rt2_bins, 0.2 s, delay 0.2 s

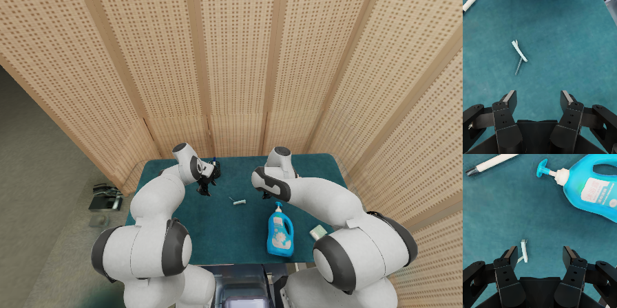R 428 -86 203, -4 15 -99, -98 -19 1, 60. L 432 190 218, -8 -33 -94, -94 33 -3, 58. Camera -89 46 1147, 63 4 -77, 3 -100 -2

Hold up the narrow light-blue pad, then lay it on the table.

0 134 141 113 133 128 132 76 136 122 118 120 129 120 96
